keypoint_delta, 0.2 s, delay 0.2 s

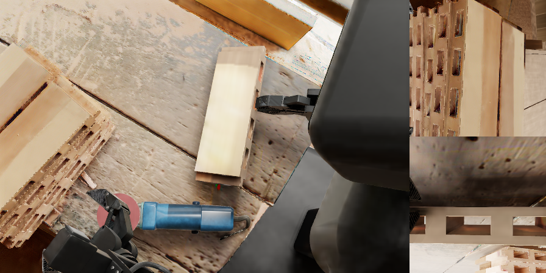R 128 860 276, -89 43 17, -42 -90 9, 10. L -233 668 13, -68 58 45, 56 2 83, 108. Camera 915, 0 97 23, 100 0 0

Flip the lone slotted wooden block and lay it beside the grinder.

R509521497486470504498487501
